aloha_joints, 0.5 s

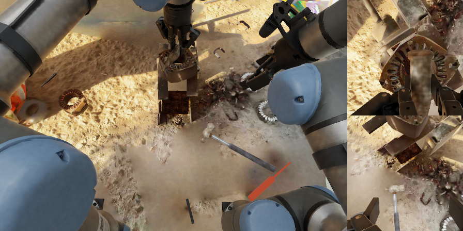R joints -74 -59 -116 -75 106 -37, 355 -242 364, 25 36 -90, 82 -58 0, 88. L joints -110 -102 -79 -89 90 8, 492 -45 318, 0 0 -100, -48 -88 0, 27. Camera 1 -51 806, 46 2 -89, 3 -100 -1
[-1.925, -1.774, -1.380, -1.560, 1.575, 0.132, 0.31, -1.295, -1.022, -2.026, -1.304, 1.855, -0.643, 1.00]

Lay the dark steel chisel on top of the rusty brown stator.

[-1.925, -1.776, -1.431, -1.506, 1.575, 0.133, 0.00, -1.295, -1.022, -2.026, -1.304, 1.855, -0.643, 1.00]
